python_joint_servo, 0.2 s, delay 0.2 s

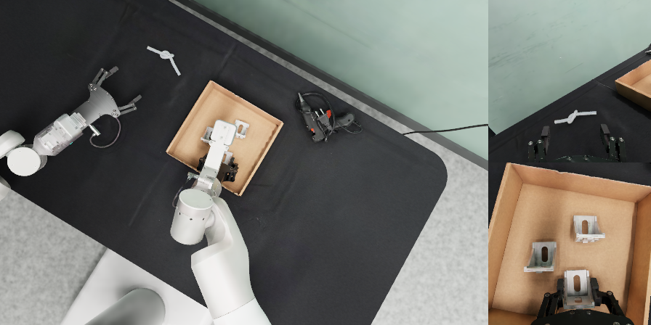R joints 66 19 -85 -75 111 32 -54, 547 -37 25, 49 10 -87, 20 -98 0, 36. L joints -11 36 26 -81 -14 -7 1, 577 232 82, 94 -30 -13, -33 -88 -35, 70. Camera 512 -116 889, 6 4 -100, 51 -86 0
right.servo_j([1.147, 0.334, -1.484, -1.315, 1.946, 0.553, -0.950])
right.gripper.move(0.036)
left.servo_j([-0.184, 0.623, 0.458, -1.414, -0.238, -0.120, 0.017])
left.gripper.move(0.070)

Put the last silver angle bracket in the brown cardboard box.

right.servo_j([1.156, 0.354, -1.474, -1.360, 1.971, 0.558, -0.986])
right.gripper.move(0.059)
